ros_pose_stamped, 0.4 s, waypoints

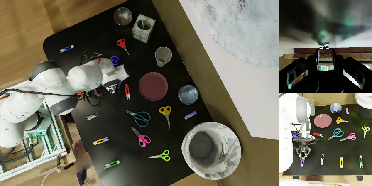R 287 73 25, -89 3 -46, -4 -100 1, 34. Camera 559 -240 1414, 4 12 -99, 93 -37 -1
pose: {position: {x: 0.2869, y: 0.0727, z: 0.0249}, orientation: {x: -0.855, y: 0.019, z: 0.518, w: 0.007}}
gripper: {position: 0.0336}

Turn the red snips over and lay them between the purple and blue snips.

pose: {position: {x: 0.3353, y: 0.0700, z: 0.0775}, orientation: {x: -0.888, y: 0.143, z: 0.429, w: -0.085}}
gripper: {position: 0.0329}
